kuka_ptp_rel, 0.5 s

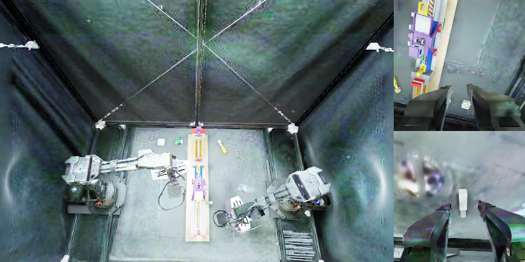R joints 18 5 39 -2 58 4, -75 -234 43, 9 -24 -97, 95 30 2, 33. L joints 5 2 -12 2 98 79, 54 107 275, 4 -1 -100, -28 96 -2, 21. Camera -208 17 1216, 45 -1 -89, 2 -100 2

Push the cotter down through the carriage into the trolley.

R: PTP_REL {A1 -0.08, A2 0.96, A3 0.80, A4 0.15, A5 -1.68, A6 -0.09}
R: GRIP(32.1)
L: GRIP(20.6)
